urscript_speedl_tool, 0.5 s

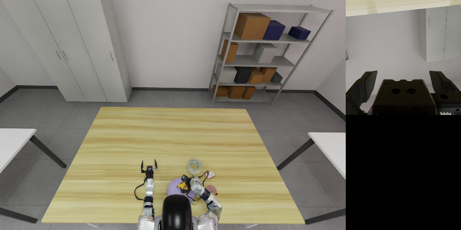R 116 1078 371, -29 93 22, -58 2 -82, 84. L -162 1026 525, -16 -9 98, -98 -10 -17, 84. Camera 1144, 1 71 71, 100 -2 0

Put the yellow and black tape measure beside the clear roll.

speedl(in_tool([-0.004, 0.004, 0.003, -0.05, 0.20, -0.12]), a=5) # right
rq_move(0) # right
speedl(in_tool([0.000, 0.000, 0.000, 0.00, 0.00, 0.00]), a=5) # left
rq_move(0) # left
